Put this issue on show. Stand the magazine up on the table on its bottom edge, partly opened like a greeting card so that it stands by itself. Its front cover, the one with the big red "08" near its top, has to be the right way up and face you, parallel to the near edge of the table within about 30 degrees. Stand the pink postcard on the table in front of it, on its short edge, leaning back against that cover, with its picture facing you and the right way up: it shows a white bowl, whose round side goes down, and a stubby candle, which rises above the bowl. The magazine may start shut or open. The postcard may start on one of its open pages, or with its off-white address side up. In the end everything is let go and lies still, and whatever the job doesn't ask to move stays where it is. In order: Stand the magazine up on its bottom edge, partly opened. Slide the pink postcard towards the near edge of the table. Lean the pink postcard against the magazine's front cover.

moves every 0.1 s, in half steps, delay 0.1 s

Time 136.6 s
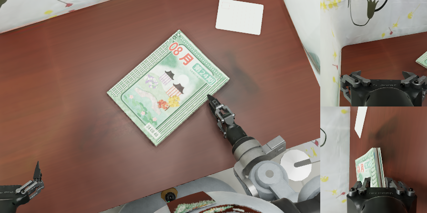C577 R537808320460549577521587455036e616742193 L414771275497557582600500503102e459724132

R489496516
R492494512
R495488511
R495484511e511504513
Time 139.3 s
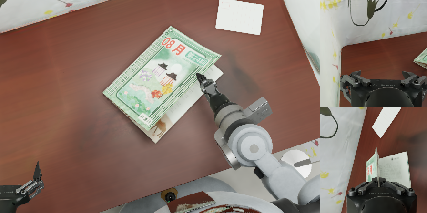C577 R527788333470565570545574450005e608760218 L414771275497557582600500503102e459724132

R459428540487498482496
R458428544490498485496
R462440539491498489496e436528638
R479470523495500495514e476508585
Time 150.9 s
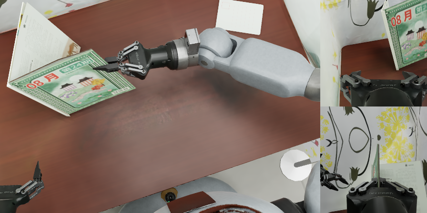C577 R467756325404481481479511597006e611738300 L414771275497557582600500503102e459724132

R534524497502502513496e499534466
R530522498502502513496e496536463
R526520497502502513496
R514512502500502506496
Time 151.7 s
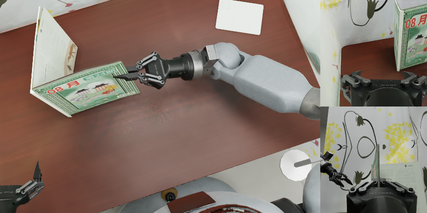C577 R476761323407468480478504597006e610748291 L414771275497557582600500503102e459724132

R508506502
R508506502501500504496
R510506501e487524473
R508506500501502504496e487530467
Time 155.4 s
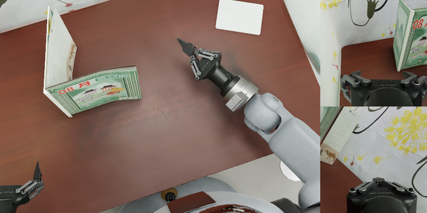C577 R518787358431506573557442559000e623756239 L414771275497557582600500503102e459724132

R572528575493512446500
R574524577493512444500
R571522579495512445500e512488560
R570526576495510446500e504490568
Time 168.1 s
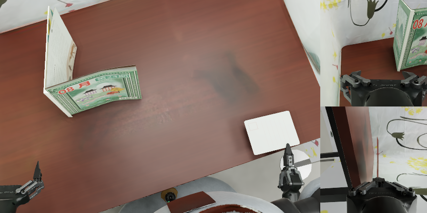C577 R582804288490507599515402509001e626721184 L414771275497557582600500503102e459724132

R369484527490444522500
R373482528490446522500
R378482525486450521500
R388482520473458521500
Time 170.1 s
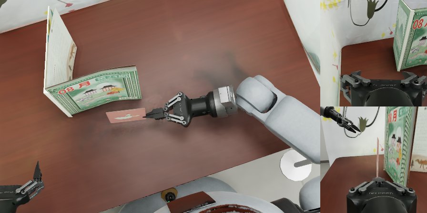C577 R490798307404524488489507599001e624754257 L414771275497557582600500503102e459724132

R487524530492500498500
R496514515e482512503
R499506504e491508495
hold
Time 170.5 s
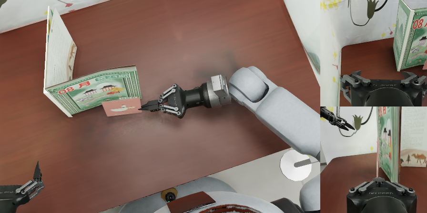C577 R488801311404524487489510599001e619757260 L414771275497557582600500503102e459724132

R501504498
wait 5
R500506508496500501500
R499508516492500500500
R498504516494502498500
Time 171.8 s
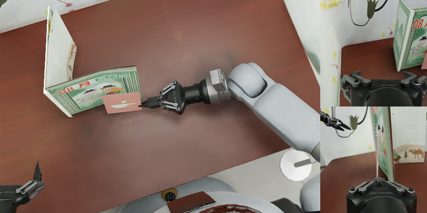C577 R488804314404524486490517598001e616758262 L414771275497557582600500503102e459724132

R498504508
R496506505
R497506503
hold
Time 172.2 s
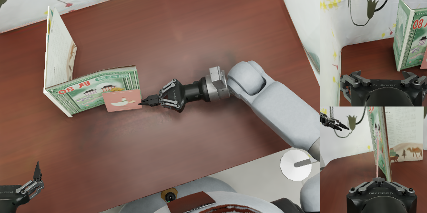C577 R488805315404524485490518598001e614759263 L414771275497557582600500503102e459724132

hold
hold
hold
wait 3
R500500500498500499514
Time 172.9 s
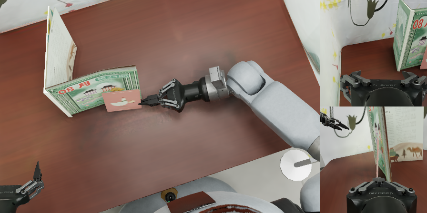C577 R488805315404524485490518598001e614759264 L414771275497557582600500503102e459724132

R500500500498500499508
R500500500500500500505
hold
hold
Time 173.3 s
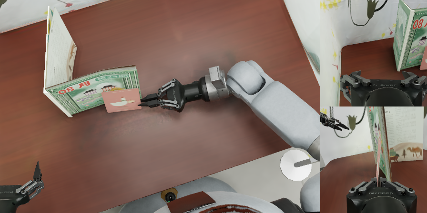C577 R488805315404524485489518598007e614759264 L414771275497557582600500503102e459724132

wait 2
R506500500
R510500501
R522500504
R529500506
R538498498
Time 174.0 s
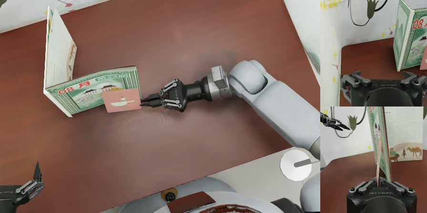C577 R491805316404523485489518598007e616758263 L414771275497557582600500503102e459724132

R541494489
R537490471500500500523
R529488463500500500523
R525490463500500500516
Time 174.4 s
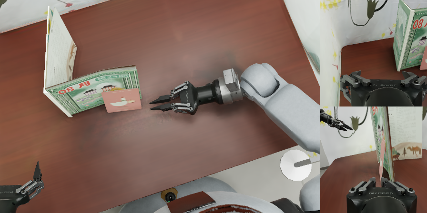C577 R498803311404524485489519598026e622755260 L414771275497557582600500503102e459724132

R520490473500500500505
R513494483
R508496486
R508496486
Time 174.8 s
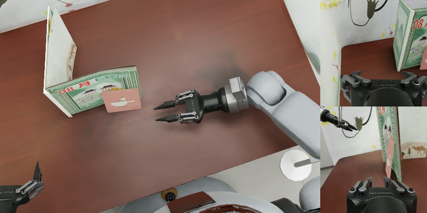C577 R500802306404524485489519598030e626753256 L414771275497557582600500503102e459724132

R508496486
R507496490
R507498490
R507498490
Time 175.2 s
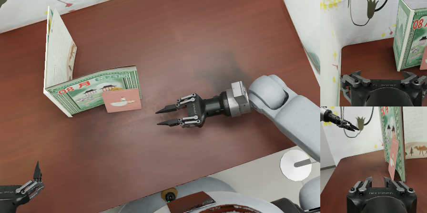C577 R502802304404524485489519598030e628752254 L414771275497557582600500503102e459724132

R507498490
R506496493e502500486
R503498497e499502489
hold
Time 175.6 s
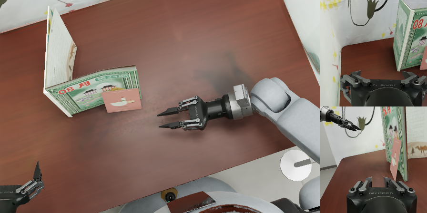C577 R502801302404524485489519598030e628751253 L414771275497557582600500503102e459724132

hold
hold
hold
hold
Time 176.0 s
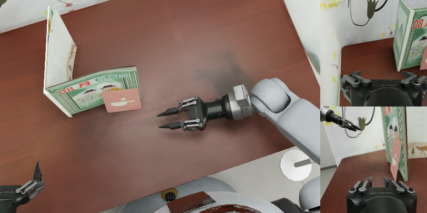C577 R502801302404524485489519598030e628751252 L414771275497557582600500503102e459724132

hold
hold
hold
hold
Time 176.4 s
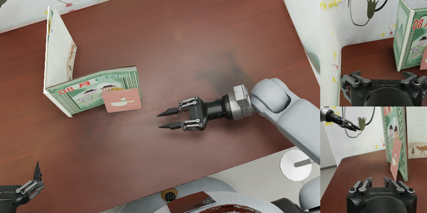C577 R502801302404524485489519598030e628751252 L414771275497557582600500503102e459724132

hold
hold
hold
hold
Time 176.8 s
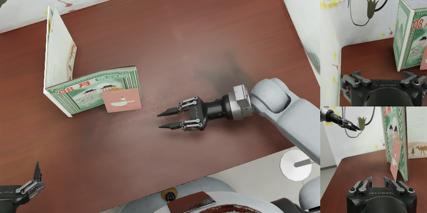C577 R502801302404524485489519598030e628751252 L414771275497557582600500503102e459724132

done
